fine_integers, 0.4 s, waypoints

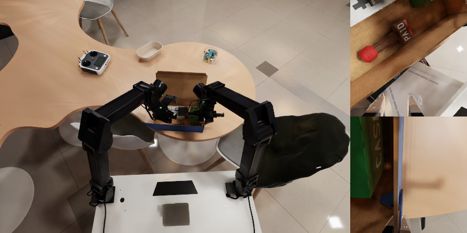R 309 -160 66, -8 1 -100, -11 -99 0, 5. L 301 19 106, -9 -41 -91, -57 -72 39, 22. Camera -145 12 875, 53 -3 -85, -5 -100 1
30862,-15957,6580,-31311,1709,1200,499,30136,1887,10559,25720,-8454,556,2203

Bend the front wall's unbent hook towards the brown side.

31046,-15938,6381,-31312,1774,1086,0,30323,1895,10407,26849,4474,-2267,2192
